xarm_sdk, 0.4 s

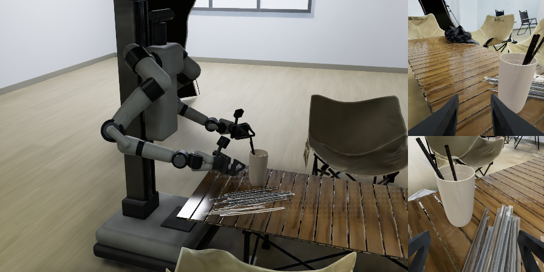R 411 -96 159, 53 81 -25, 84 -54 1, 89. L 381 237 165, 85 -53 1, -53 -85 0, 34. Base. Camera 884 -1670 875, -34 88 -34, 93 36 0
right.set_servo_cartesian([410.7, -96.3, 159.4, 178.6, -75.7, 58.5])
right.set_gripper_position(843)
left.set_servo_cartesian([381.0, 237.1, 165.1, -21.1, -89.6, 169.4])
left.set_gripper_position(319)
base.move(0.0, 0.0, 0.0)

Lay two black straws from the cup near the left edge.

right.set_servo_cartesian([410.9, -96.6, 159.5, 178.4, -75.7, 58.6])
left.set_servo_cartesian([381.0, 237.1, 165.1, -27.5, -89.6, 175.7])
left.set_gripper_position(314)
base.move(13.1, 1.2, 0.0)
